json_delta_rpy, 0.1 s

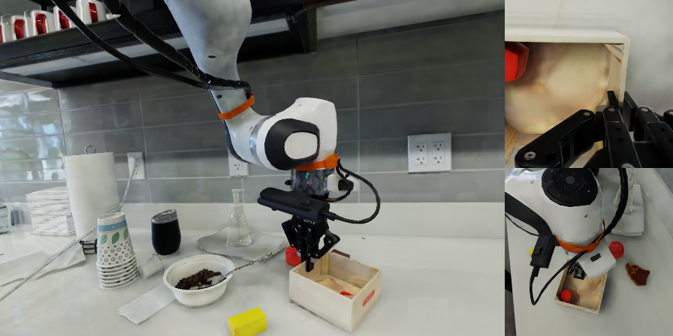R 507 -156 59, 5 10 -99, 31 94 11, 6. Camera -17 -312 333, 88 46 -11, 46 -89 -7

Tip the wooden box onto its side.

{"arm": {"position": {"x": 6.8, "y": -8.4, "z": 8.6}, "rotation": {"roll": 3.6, "pitch": -1.4, "yaw": -2.0}, "grip": 0.00}}
